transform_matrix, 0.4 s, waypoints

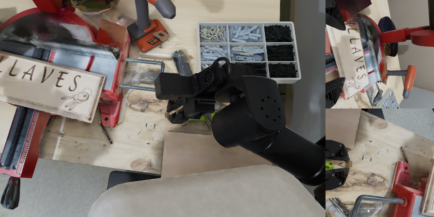R 334 34 54, -10 42 -90, 97 22 0, 13. L 266 444 262, 75 -32 -59, -38 -92 2, 92. Camera 154 32 776, 26 3 -97, 12 -99 0
right matrix: -0.198 0.975 -0.100 0.334 0.879 0.222 0.423 0.034 0.435 -0.004 -0.901 0.054; gripper: 0.013
left matrix: 0.546 -0.381 0.746 0.266 -0.211 -0.924 -0.318 0.444 0.811 0.016 -0.585 0.262; gripper: 0.092

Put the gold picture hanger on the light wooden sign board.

right matrix: -0.582 0.764 -0.278 0.309 0.689 0.645 0.330 -0.012 0.432 0.001 -0.902 0.060; gripper: 0.000
